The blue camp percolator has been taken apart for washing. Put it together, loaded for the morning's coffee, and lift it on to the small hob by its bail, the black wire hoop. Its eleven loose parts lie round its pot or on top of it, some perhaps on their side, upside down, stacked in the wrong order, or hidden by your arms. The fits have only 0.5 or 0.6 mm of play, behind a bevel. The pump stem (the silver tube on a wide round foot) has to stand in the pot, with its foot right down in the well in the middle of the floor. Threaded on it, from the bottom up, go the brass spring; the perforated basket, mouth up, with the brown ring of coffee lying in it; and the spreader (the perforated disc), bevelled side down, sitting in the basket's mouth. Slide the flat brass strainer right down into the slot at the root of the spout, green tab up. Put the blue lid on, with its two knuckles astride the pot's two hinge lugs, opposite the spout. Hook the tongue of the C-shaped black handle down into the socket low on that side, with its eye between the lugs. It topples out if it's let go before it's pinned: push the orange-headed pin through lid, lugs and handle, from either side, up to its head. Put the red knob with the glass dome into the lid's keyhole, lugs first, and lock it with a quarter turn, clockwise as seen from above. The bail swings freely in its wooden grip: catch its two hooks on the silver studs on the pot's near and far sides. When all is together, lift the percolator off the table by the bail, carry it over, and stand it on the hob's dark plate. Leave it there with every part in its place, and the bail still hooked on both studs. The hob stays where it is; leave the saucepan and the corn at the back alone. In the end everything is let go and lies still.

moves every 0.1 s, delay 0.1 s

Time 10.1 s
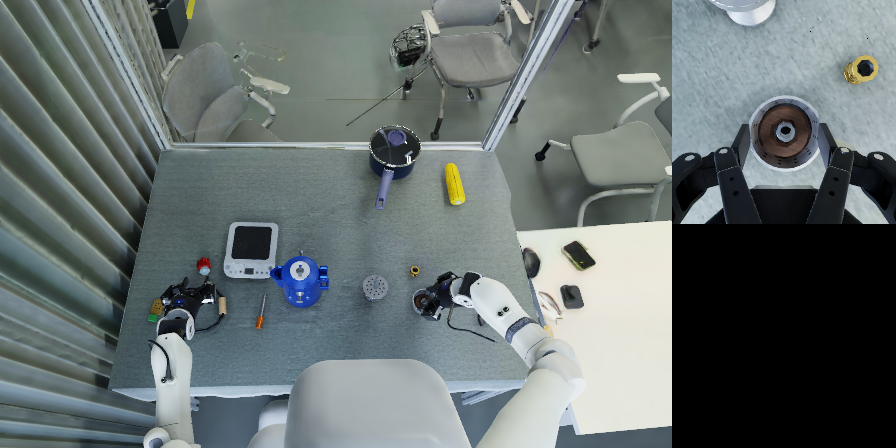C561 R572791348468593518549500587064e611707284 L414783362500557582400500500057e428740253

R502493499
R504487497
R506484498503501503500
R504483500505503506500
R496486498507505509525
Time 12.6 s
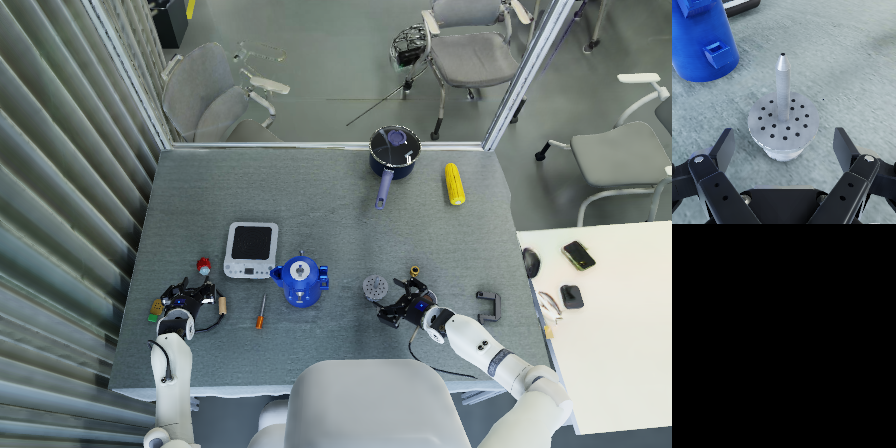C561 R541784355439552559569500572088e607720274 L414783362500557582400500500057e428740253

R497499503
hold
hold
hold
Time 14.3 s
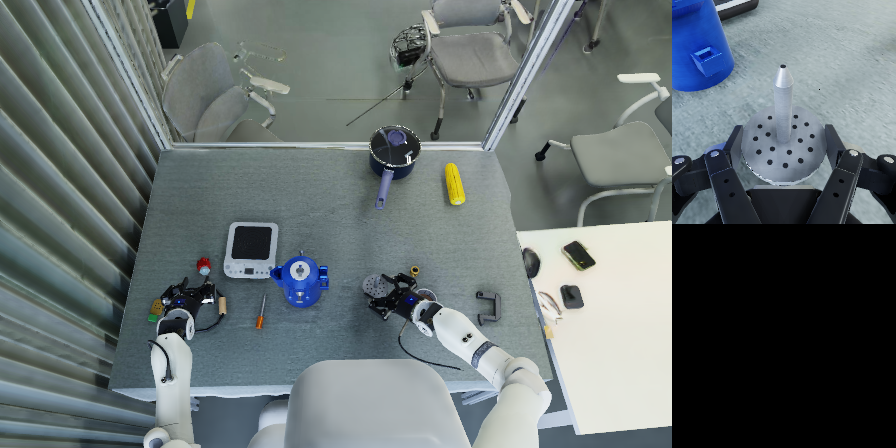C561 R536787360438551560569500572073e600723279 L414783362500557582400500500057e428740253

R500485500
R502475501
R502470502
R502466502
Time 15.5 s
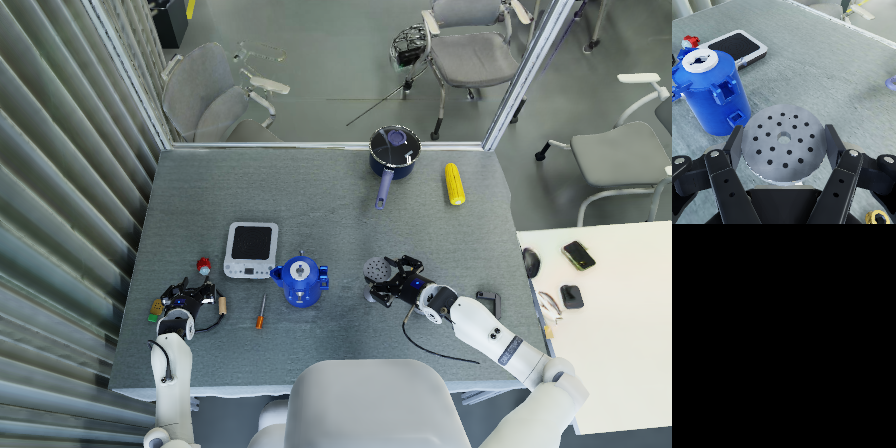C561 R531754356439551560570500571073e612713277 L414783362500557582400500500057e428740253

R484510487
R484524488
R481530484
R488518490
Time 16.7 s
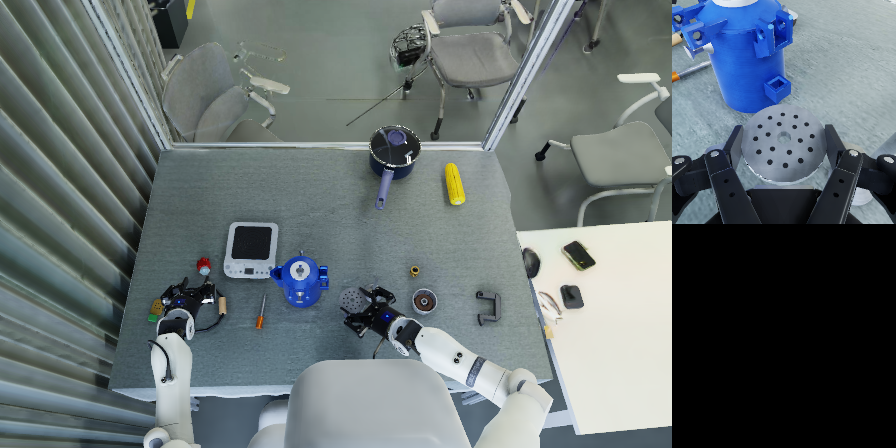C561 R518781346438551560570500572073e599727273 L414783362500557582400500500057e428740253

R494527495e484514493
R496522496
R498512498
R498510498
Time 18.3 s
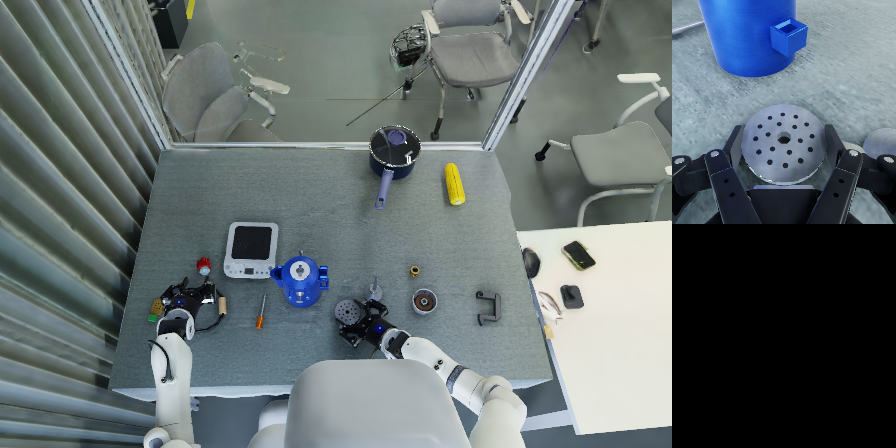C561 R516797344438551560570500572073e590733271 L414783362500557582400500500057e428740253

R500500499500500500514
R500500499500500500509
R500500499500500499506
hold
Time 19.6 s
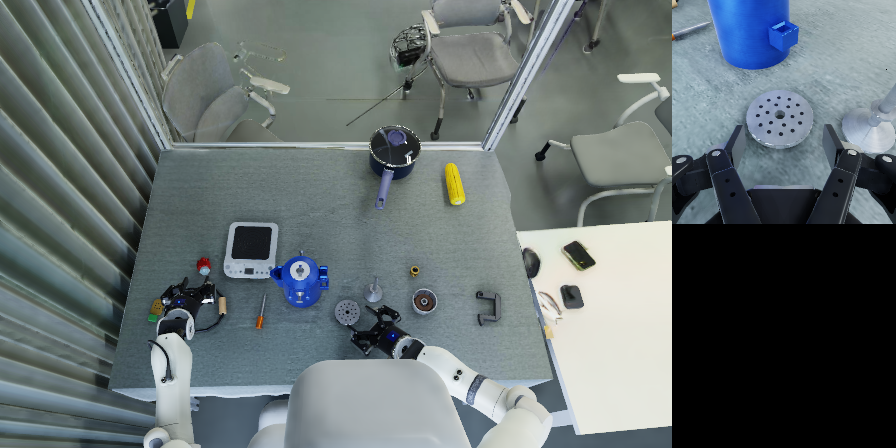C561 R527790338441553561572500569052e602729265 L414783362500557582400500500057e428740253

R530492506498504498491
R532493510498503499500
R536492514499504499500
R523493511500503499500
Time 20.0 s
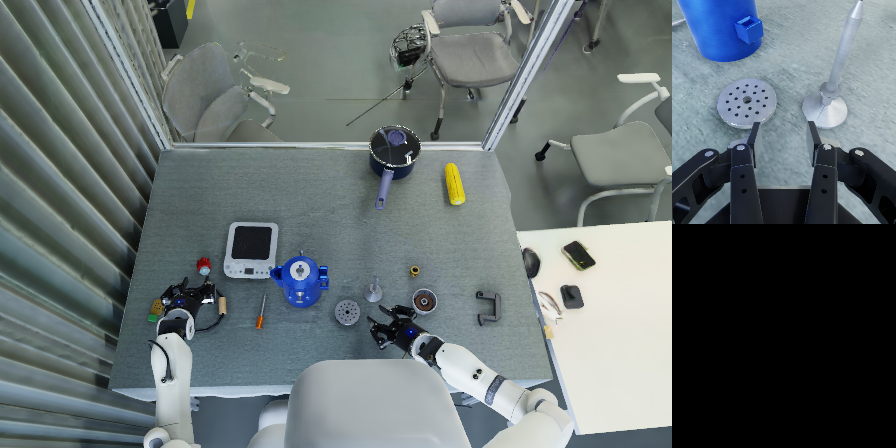C561 R540788341445556563576501565044e609724264 L414783362500557582400500500057e428740253

R521494513500502499500
R527495516499503499500
R535494521500504499500e507493500
R522495513e504497499
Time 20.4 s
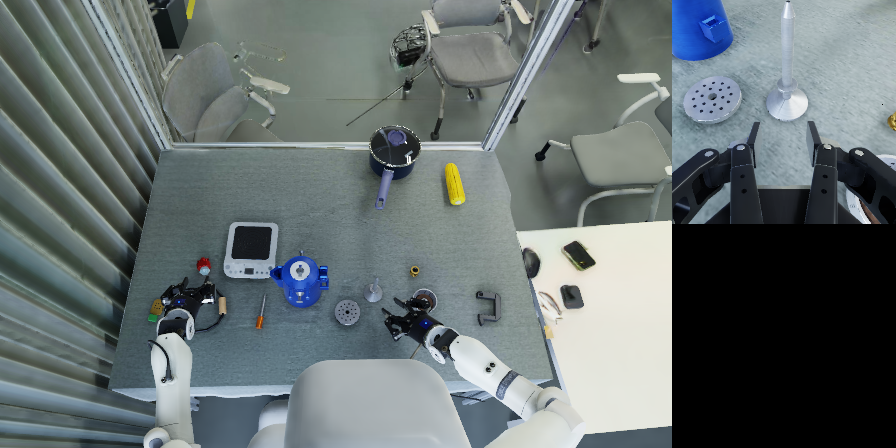C561 R550786347448557564578501563044e612721264 L414783362500557582400500500057e428740253

R522497513499503499500
R526498516499503499500
R533496524500504498500
R520496516
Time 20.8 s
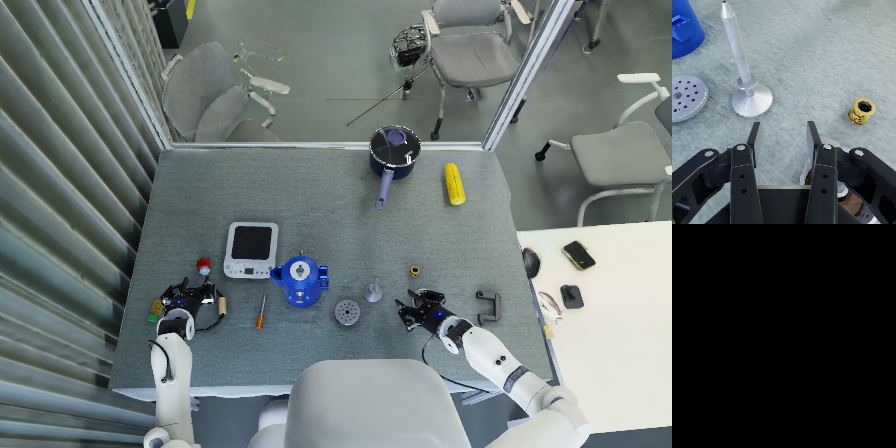C561 R560786352451559565580500560044e613720265 L414783362500557582400500500057e428740253

R519497518500503500500
R523499522499503500500
R524498526499504499500
R513497517
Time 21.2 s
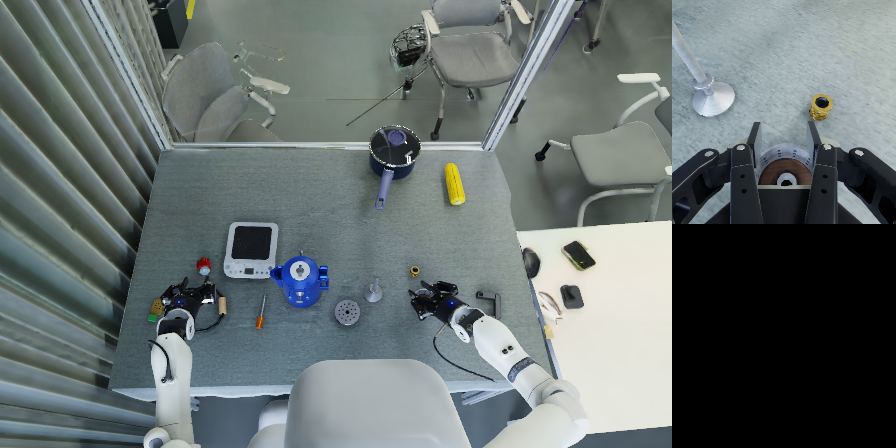C561 R569786359455560566583500556044e612718269 L414783362500557582400500500057e428740253

R507500515500503500500
R505504517499503500500
R504503517500503500500
R503502514500502499500
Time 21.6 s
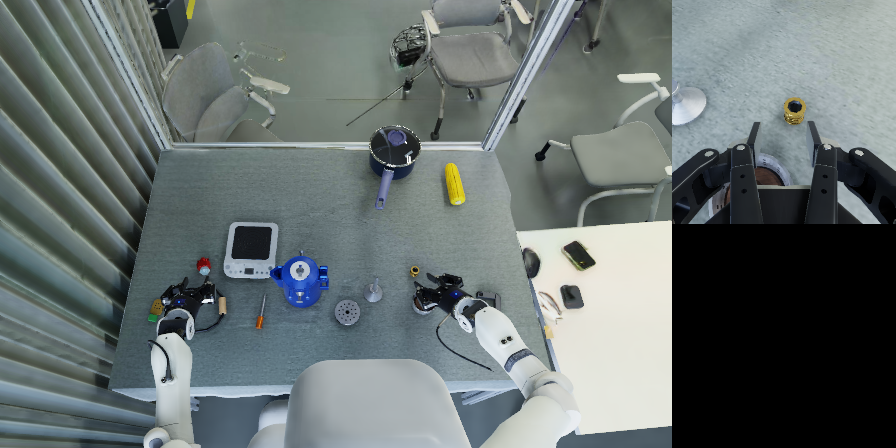C561 R572788365458562567585500553044e610719273 L414783362500557582400500500057e428740253

R501501510500502500500
R498501509
R496503507
R495502508
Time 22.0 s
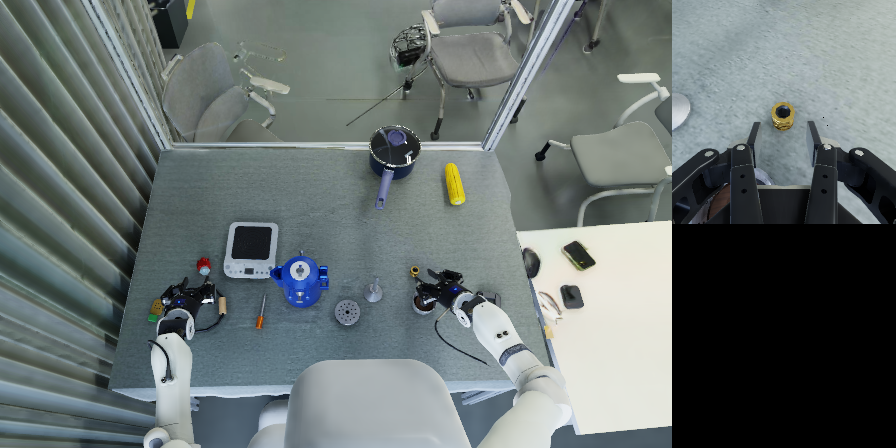C561 R573790368460562567586500551044e607720275 L414783362500557582400500500057e428740253

R495503507
R495502507
R496501505
R497499503
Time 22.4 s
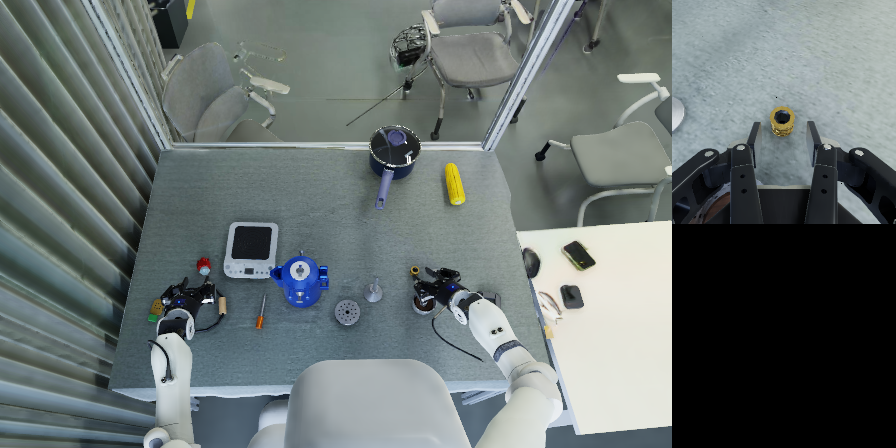C561 R571791370460562567586500551044e604720277 L414783362500557582400500500057e428740253

R498499502
R498498501
R498498501
R499499501
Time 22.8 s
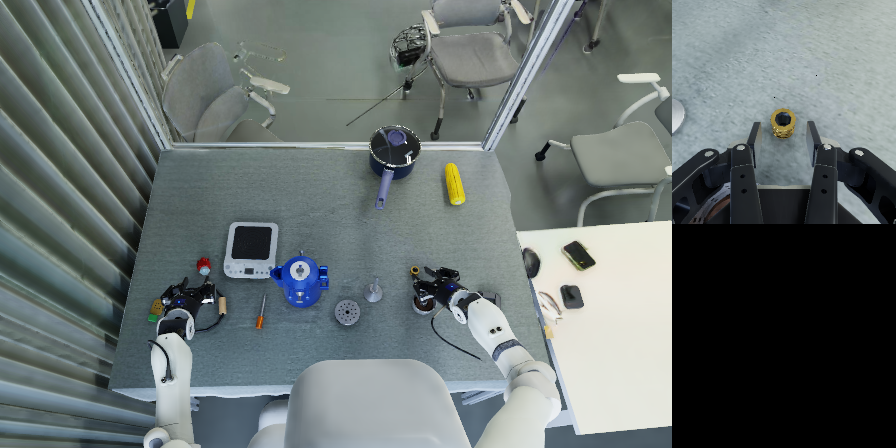C561 R571791370459562567586500552044e604721278 L414783362500557582400500500057e428740253

hold
hold
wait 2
R497502504
R495505507
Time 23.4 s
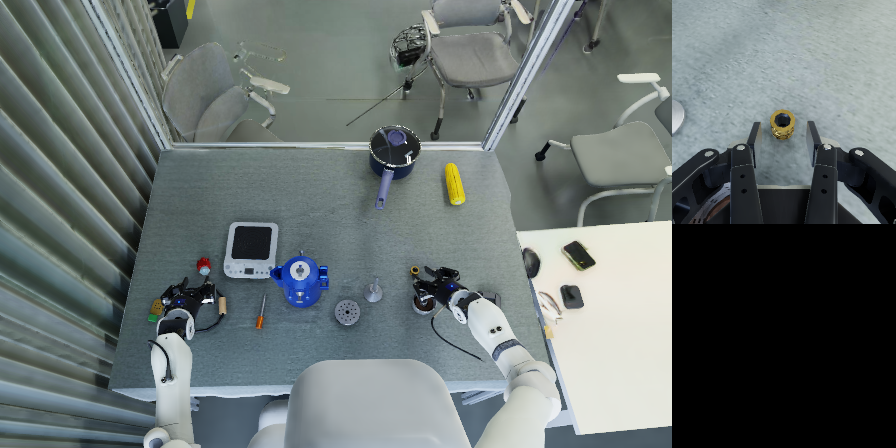C561 R571791371460562568586500551044e602721279 L414783362500557582400500500057e428740253

R493508510
R493509511
R494507509
R495504506499500499500
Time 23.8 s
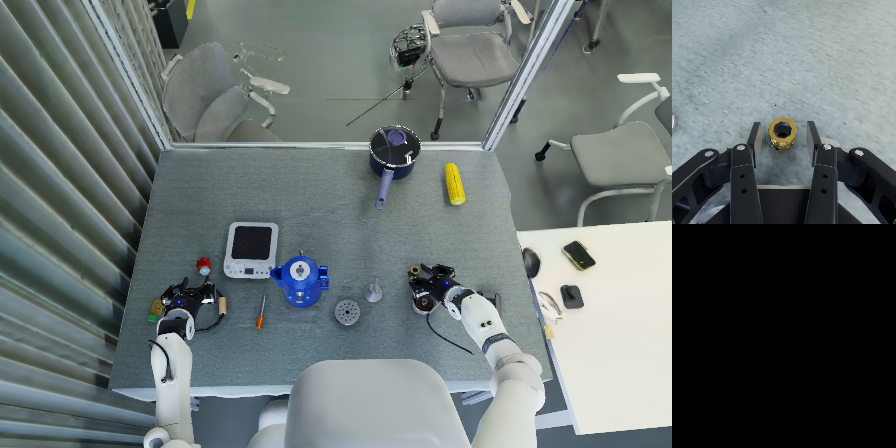C561 R569794374459561568586500552044e597722282 L414783362500557582400500500057e428740253

R498502503499500499477
R500501501500500500477
R501501500500500500485
R500501499500500500495
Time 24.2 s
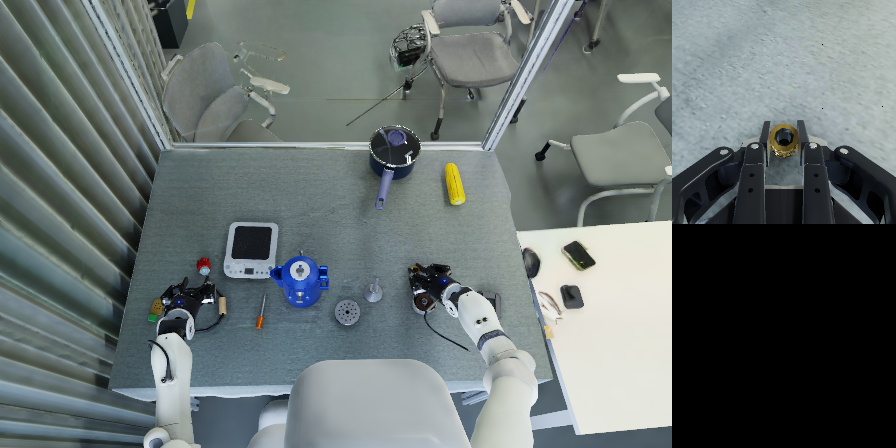C561 R568795375460562567586500552026e596722284 L414783362500557582400500500057e428740253

R500501499500500500495
R500501499500500500495
R500495499499500500505
R500489499
R500480499500497500500
R498476497500494500500
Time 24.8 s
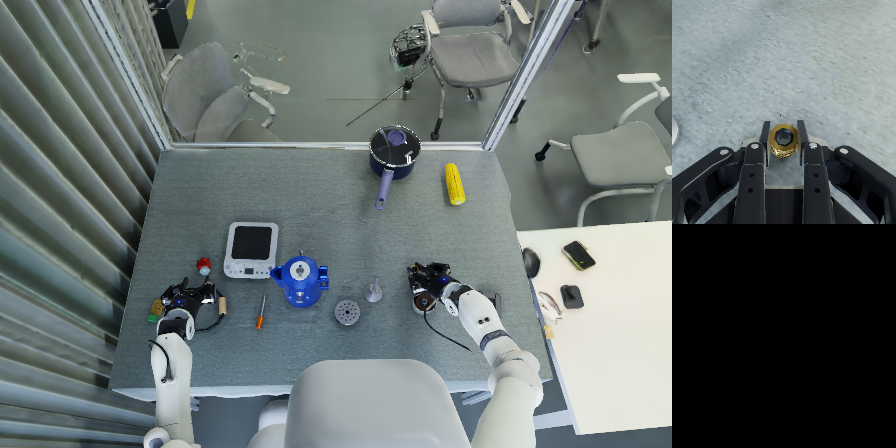C561 R567791375458563566584500554026e599720283 L414783362500557582400500500057e428740253

R490469494501491500500
R482463492501490500500
R474462488501489500500
R470461486501489500500
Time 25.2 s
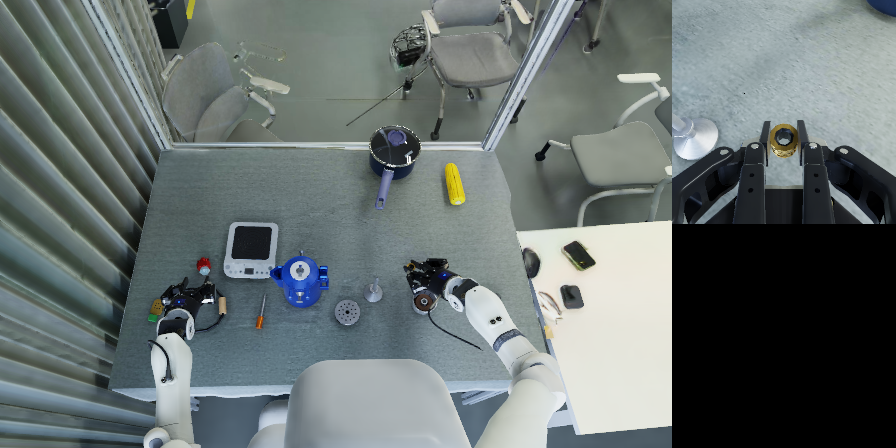C561 R559778370449563559576500565026e606716281 L414783362500557582400500500057e428740253

R467463484500489501500
R466465484500489501500
R471473487501490500500
R478481490501492500500e500500500
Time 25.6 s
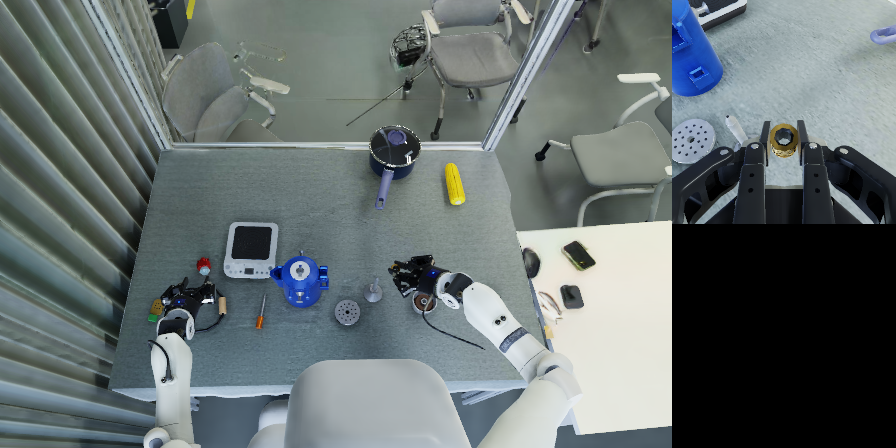C561 R545765364440562551565500576026e610713280 L414783362500557582400500500057e428740253

R484488492500494500500e499502500
R486490493500495501500
R489493495500496500500
R491495497500496500500
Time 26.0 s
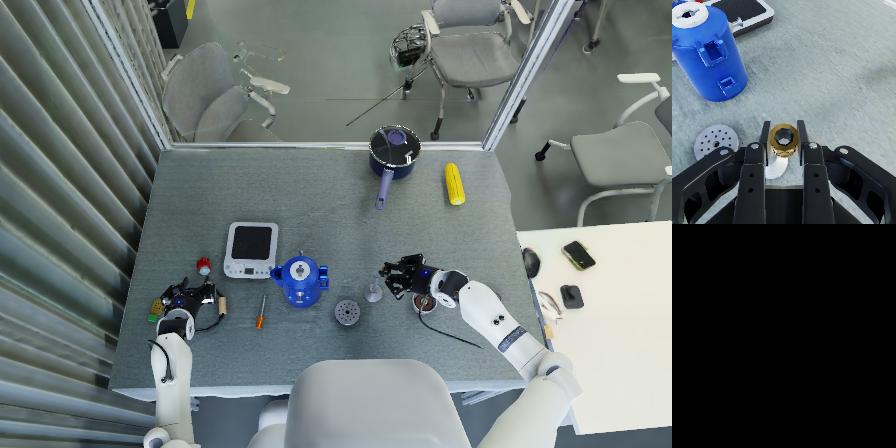C561 R540762361437562546559500581026e610712280 L414783362500557582400500500057e428740253

R491497496500496500500
R492497496500496500500
R492497497500495500500
R493498498500496500500
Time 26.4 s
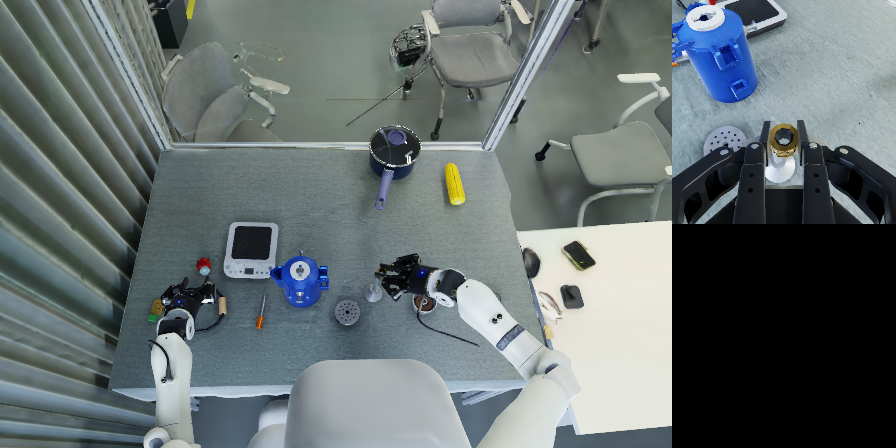C561 R537761359434562542553500585026e609712281 L414783362500557582400500500057e428740253

R495501499501496500500
R496503498501495500500
R498502500500497501500
hold
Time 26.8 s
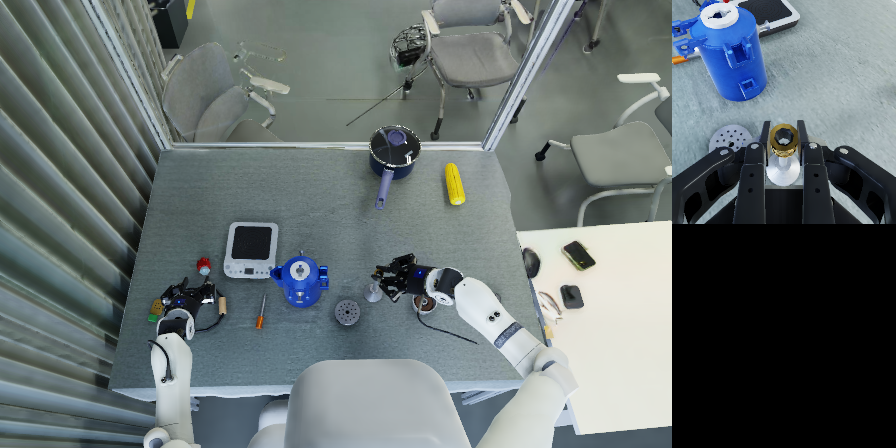C561 R535762358432562538549500587026e608712282 L414783362500557582400500500057e428740253

hold
R499498500
R499498500
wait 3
R500503500
R500507501
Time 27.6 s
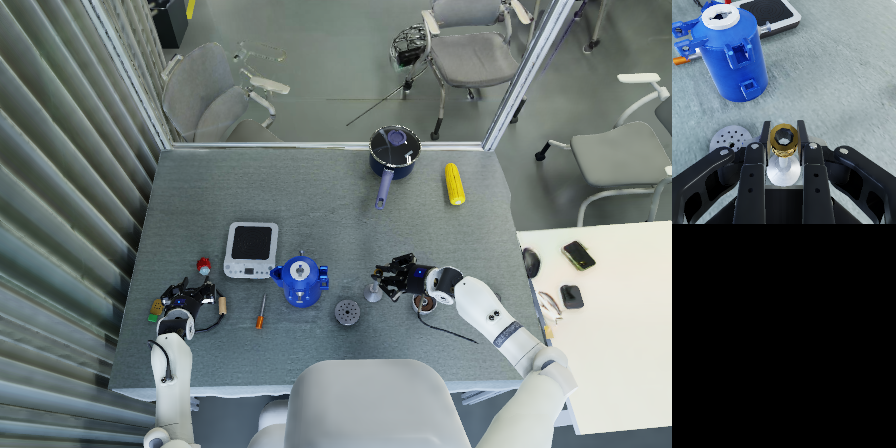C561 R535761358431562539549500587026e608712282 L414783362500557582400500500057e428740253

R500510500
R499510498
R500511498
R500511498
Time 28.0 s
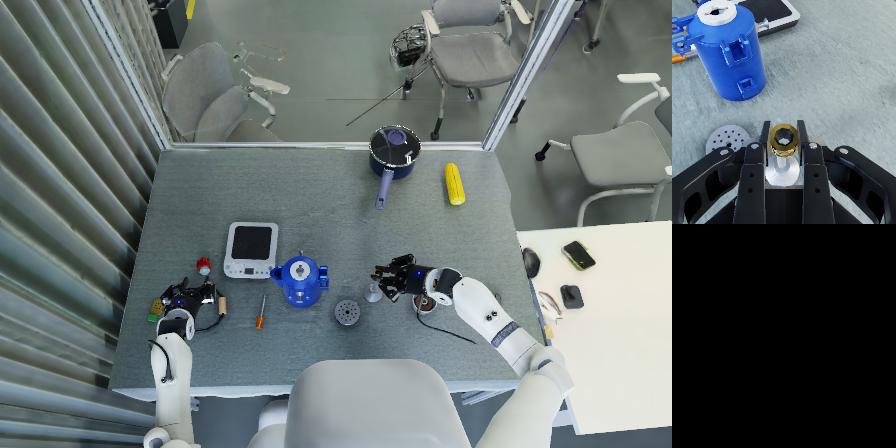C561 R535764359431561539549500587026e607713283 L414783362500557582400500500057e428740253

R500516498
R500521498
R500527498e492504504
R499527498e491504505
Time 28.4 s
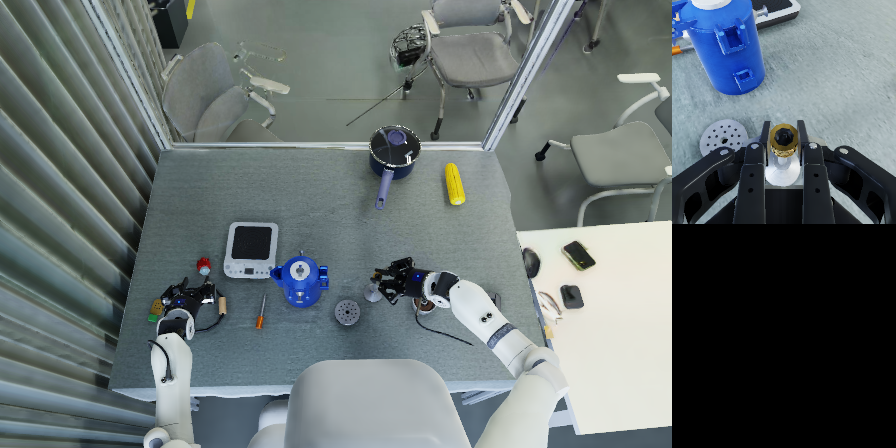C561 R535772358431561539549500587026e605715283 L414783362500557582400500500057e428740253

R500521500
R500517500
R500515499
R500514498
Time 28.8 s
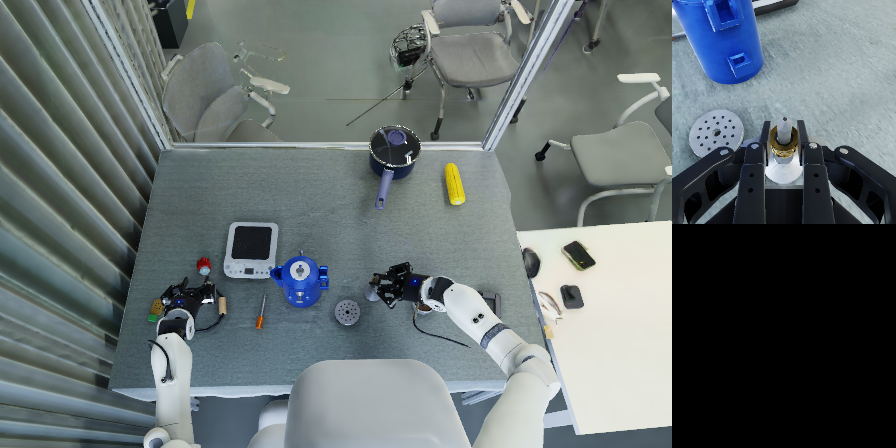C561 R535778359431561539549500587026e602716284 L414783362500557582400500500057e428740253

R500512498
R500511498
R500508498
R500508498e499497504
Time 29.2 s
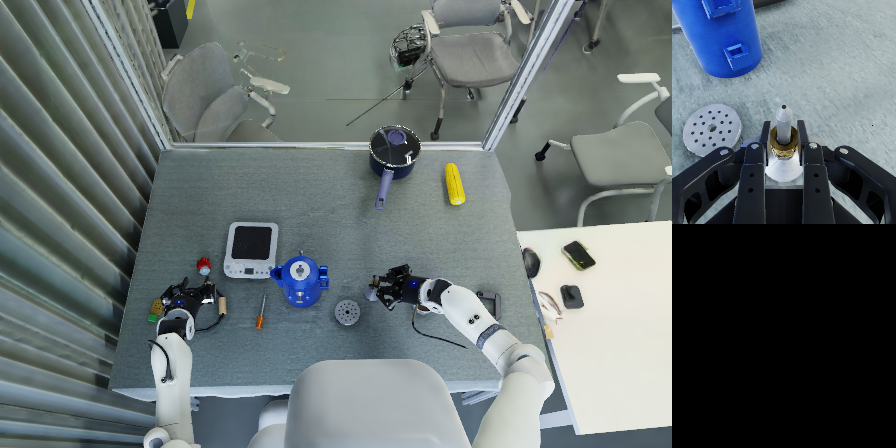C561 R535782359431561539549500587026e600717285 L414783362500557582400500500057e428740253

R500509498e498497505
R501509500
R500505500
R499502499
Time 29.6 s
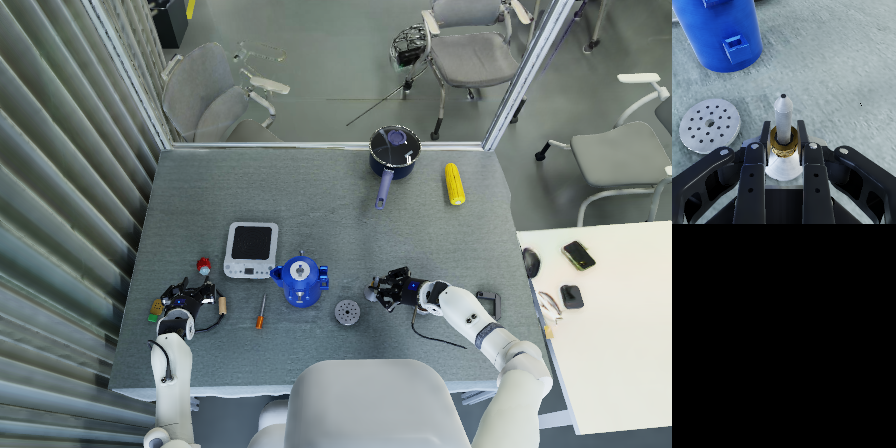C561 R535784359431562539549500587026e599717286 L414783362500557582400500500057e428740253

hold
hold
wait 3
R500501500500500499514
R500501500500500500509
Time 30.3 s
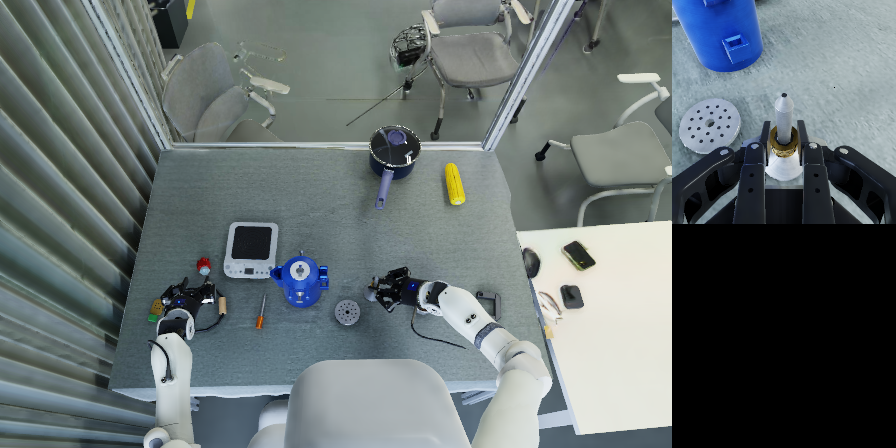C561 R535785358432562539549500587029e599717286 L414783362500557582400500500057e428740253

R500500500500500500505
hold
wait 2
R505497497
R510492494
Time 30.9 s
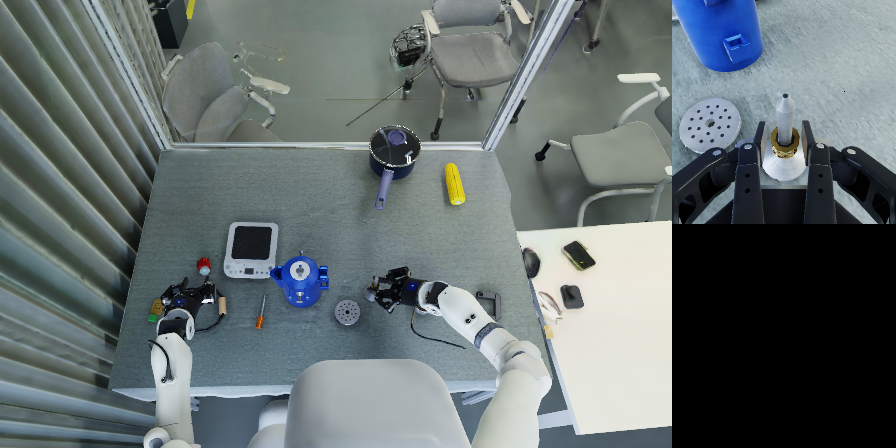C561 R535784358432562538548499587035e601716285 L414783362500557582400500500057e428740253

R517487492
R521484491499501499500
R521488492495503493500
R519492493491504488500
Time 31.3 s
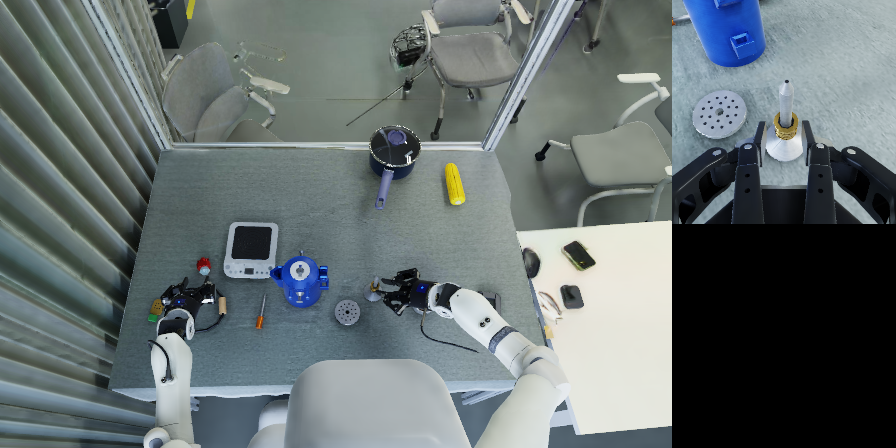C561 R542780354435567537550501586035e607713283 L414783362500557582400500500057e428740253

R520492496490504487540
R525493497490505486540
R529496496490505485540
R530497496490504486522
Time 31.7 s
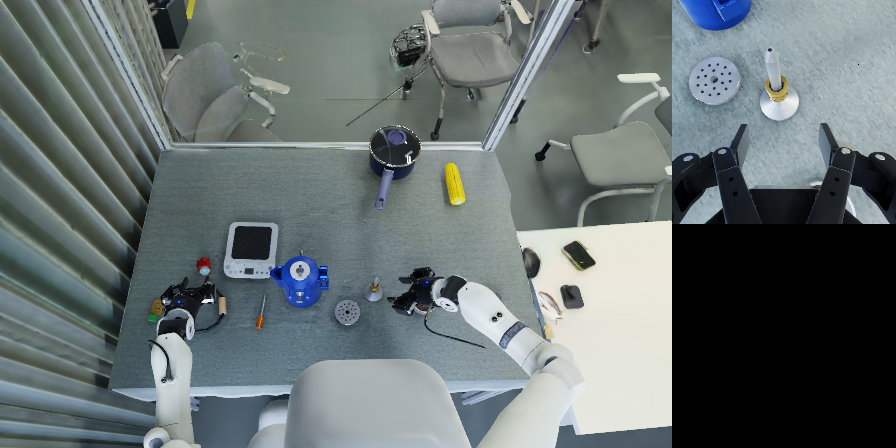C561 R552779351453584529556503583077e611708283 L414783362500557582400500500057e428740253

R531500497490505486511
R530502498490505485500
R528505498489505485500
R524506499490505486500
